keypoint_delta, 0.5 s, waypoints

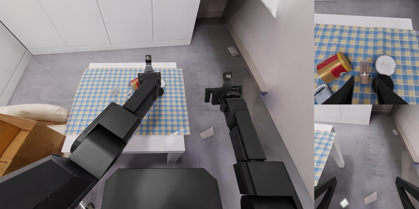R 285 527 387, 7 54 84, 99 -14 0, 99. L -38 554 465, -6 76 64, 100 1 8, 36. Base. Camera 647, 0 87 50, 100 0 0

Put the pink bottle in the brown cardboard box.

R500500500496500500505499500 L501560528492497503501499499 B500500500
